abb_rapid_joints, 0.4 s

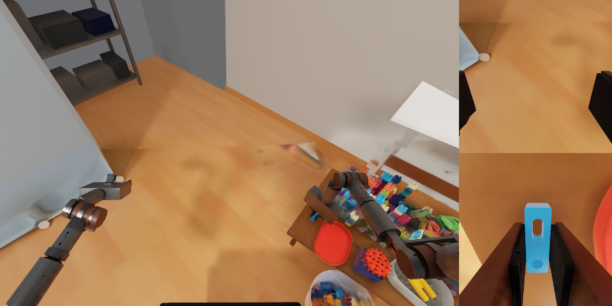R joints -74 78 97 -56 12 74 52, 591 -386 325, 0 0 -100, -80 -60 0, 14. L joints -81 -91 91 -101 15 45 -20, 661 458 488, 74 2 -67, 1 -100 -1, 72. Torso joints 310. Base. Camera 155 -1 1254, 66 0 -75, 0 -100 0
T_ROB_R: MoveAbsJ [-74.0,78.3,96.7,-56.2,11.7,74.0,52.4], vmax, fine, tool0;
T_ROB_R: g_MoveTo 14.4;
T_ROB_L: MoveAbsJ [-80.9,-91.1,91.4,-100.6,15.0,45.1,-20.1], vmax, fine, tool0;
T_ROB_L: g_MoveTo 72.0;
Set_torso [309.9];
Set_base [0.0,0.0,0.0];

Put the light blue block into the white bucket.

T_ROB_R: MoveAbsJ [-84.5,77.8,99.3,-80.8,13.1,88.3,63.5], vmax, fine, tool0;
T_ROB_R: g_MoveTo 0.0;
Set_base [0.0,0.0,0.1];
